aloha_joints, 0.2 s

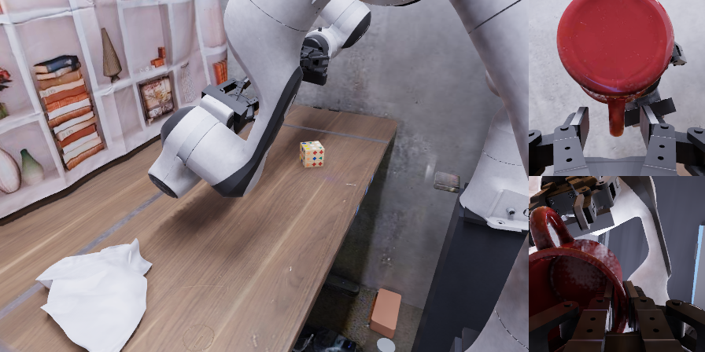R joints -35 11 18 -130 75 81 -13, 482 -133 323, 1 100 1, -99 1 -12, 8. L joints -18 40 12 -108 -106 68 124, 546 -92 273, -15 -93 34, -92 0 -39, 42. Camera 178 663 516, 37 -79 -49, -91 -42 0
[-0.317, 0.691, 0.204, -1.888, -1.845, 1.179, 2.156, 0.49, -0.613, 0.187, 0.317, -2.268, 1.307, 1.422, -0.221, 0.10]

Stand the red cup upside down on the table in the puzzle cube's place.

[-0.325, 0.664, 0.207, -1.915, -1.844, 1.213, 2.155, 0.02, -0.613, 0.187, 0.317, -2.268, 1.307, 1.422, -0.221, 0.00]
